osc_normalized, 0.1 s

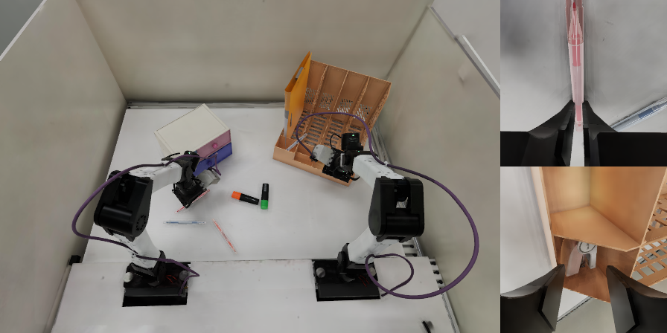R 364 -360 70, 46 -4 -89, 81 -39 44, 45. L 258 235 14, 6 -9 -99, -79 -61 0, 10. Camera -171 22 969, 52 -2 -85, -2 -100 1

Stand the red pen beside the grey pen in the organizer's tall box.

[-0.056, 0.017, 0.082, 0.012, 0.025, -0.025, 0.03, 0.028, -0.050, 0.077, -0.065, -0.044, 0.013, 1.00]
